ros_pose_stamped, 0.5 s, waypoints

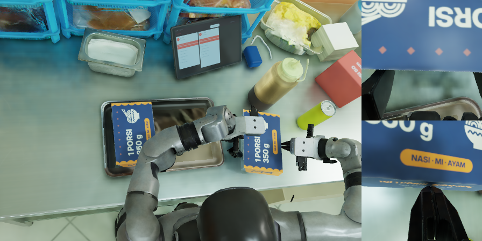R 223 -290 87, 32 44 -84, 95 -7 32, 0. L 244 -169 62, -13 -62 -77, -99 16 4, 81. Camera -3 194 849, 36 -23 -91, -7 -97 22
right_pose: {position: {x: 0.2235, y: -0.2904, z: 0.0866}, orientation: {x: -0.678, y: -0.680, z: -0.277, w: 0.044}}
right_gripper: {position: 0.0000}
left_pose: {position: {x: 0.2442, y: -0.1688, z: 0.0618}, orientation: {x: 0.616, y: -0.713, z: 0.203, w: 0.268}}
left_gripper: {position: 0.0806}

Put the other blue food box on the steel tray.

right_pose: {position: {x: 0.2450, y: -0.2026, z: 0.0921}, orientation: {x: -0.608, y: -0.731, z: -0.298, w: 0.081}}
left_pose: {position: {x: 0.2475, y: -0.1221, z: 0.0787}, orientation: {x: 0.611, y: -0.701, z: 0.242, w: 0.277}}
left_gripper: {position: 0.0810}
